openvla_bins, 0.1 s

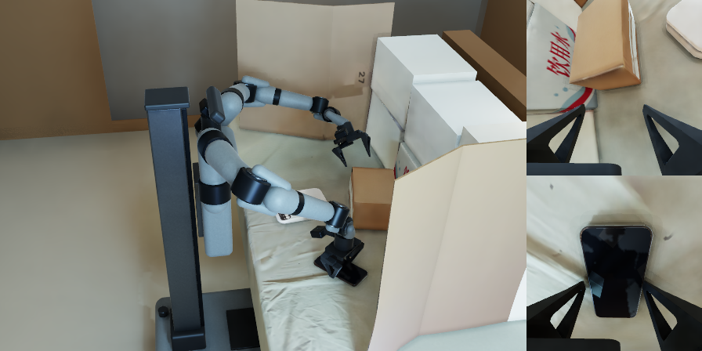R 235 278 1771, -1 83 56, 66 -42 63, 89. L 338 -60 2104, 33 92 -19, -85 38 36, 89. Base. Camera 1242, 0 -83 -56

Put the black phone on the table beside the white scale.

128 127 127 128 128 128 255 128 128 128 128 128 128 255 128 128 128
